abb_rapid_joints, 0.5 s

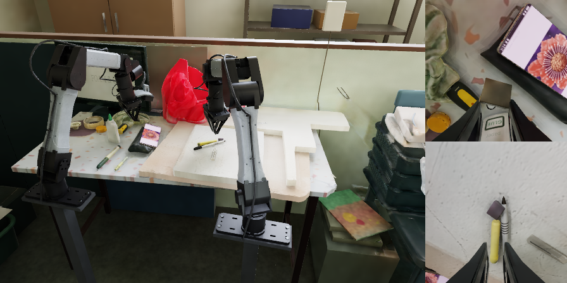R joints 28 117 103 -71 0 80, 365 -120 108, 8 3 -100, -78 -62 -8, 18. L joints -8 118 100 -64 1 31, 426 249 92, 14 -4 -99, -63 -78 -6, 30. Camera -603 -332 630, 84 19 -50, 23 -97 1
T_ROB_R: MoveAbsJ [27.8,117.1,102.8,-71.0,0.4,79.6], vmax, fine, tool0;
T_ROB_R: g_MoveTo 18.5;
T_ROB_L: MoveAbsJ [-7.6,118.1,100.1,-63.7,1.2,31.3], vmax, fine, tool0;
T_ROB_L: g_MoveTo 29.9;

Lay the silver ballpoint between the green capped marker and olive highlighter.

T_ROB_R: MoveAbsJ [37.7,117.0,103.9,-76.8,-0.1,86.1], vmax, fine, tool0;
T_ROB_R: g_MoveTo 23.2;
T_ROB_L: MoveAbsJ [3.5,123.8,110.6,-69.2,3.2,53.9], vmax, fine, tool0;
T_ROB_L: g_MoveTo 20.0;
